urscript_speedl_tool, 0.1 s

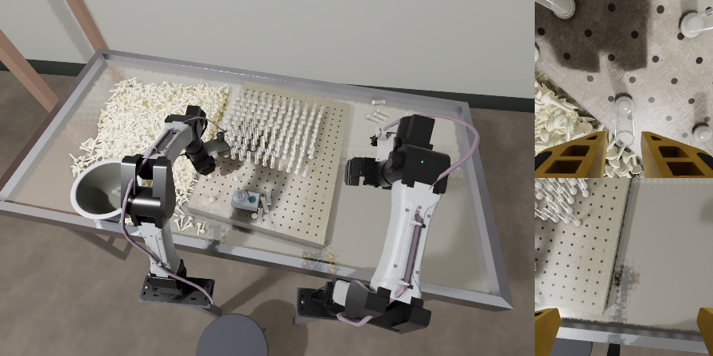R 278 607 353, 4 89 44, 100 -1 -8, 94. L -188 836 515, 13 99 7, 51 0 -86, 21. Camera 958, 2 87 49, 100 -2 0

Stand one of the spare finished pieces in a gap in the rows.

speedl(in_tool([0.000, 0.000, 0.000, 0.00, 0.00, 0.00]), a=5) # right
rq_move(0) # right
speedl(in_tool([0.002, -0.003, -0.002, 0.00, 0.00, 0.00]), a=5) # left
rq_move(194) # left
